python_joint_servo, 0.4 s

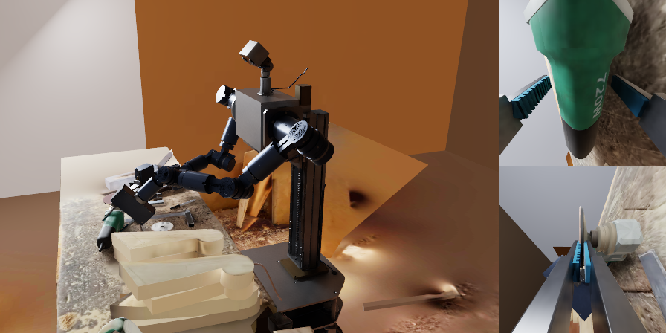R joints 116 -95 55 61 -67 1 -14, 668 -102 112, 82 56 -7, -4 -7 -100, 5. L joints -131 -112 146 -46 7 50 41, 734 26 43, 66 -28 -70, -68 19 -71, 78. Torso joints 529. Base. Camera 833 1747 886, -35 -87 -34, -93 37 0
right.servo_j([2.022, -1.666, 0.956, 1.068, -1.171, 0.019, -0.251])
right.gripper.move(0.005)
left.servo_j([-2.281, -1.952, 2.557, -0.802, 0.115, 0.866, 0.717])
left.gripper.move(0.078)
torso.move(0.529)
base.move(0.000, 0.000, 0.000)

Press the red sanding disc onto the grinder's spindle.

right.servo_j([2.026, -1.652, 0.932, 1.074, -1.169, 0.001, -0.233])
right.gripper.move(0.020)
left.servo_j([-2.281, -1.952, 2.557, -0.802, 0.115, 0.865, 0.729])
left.gripper.move(0.044)
